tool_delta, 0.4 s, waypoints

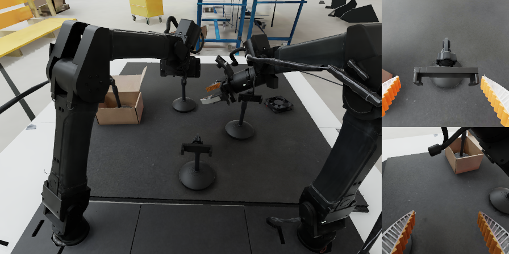R 53 343 562, -83 51 21, 26 2 97, 71. L -39 343 722, -3 62 78, 100 4 1, 89. Camera 561, 0 65 76, 100 0 0

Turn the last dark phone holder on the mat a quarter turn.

R500500500500500500499 L510506512498505498501
